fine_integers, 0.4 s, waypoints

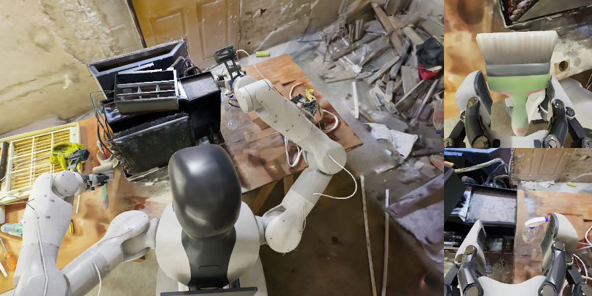R 542 -83 497, 84 35 -42, 40 -91 5, 79. L 232 407 264, 45 -16 -88, 14 -96 25, 80. Camera -185 -46 1226, 49 -2 -87, -4 -100 -1
54171,-8267,49662,-24445,-5547,-15707,7865,23217,40663,26410,28437,2795,6512,7984

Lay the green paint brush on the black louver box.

54171,-8264,49659,-24441,-5542,-15704,8032,27834,38292,40365,27281,3274,7993,5465
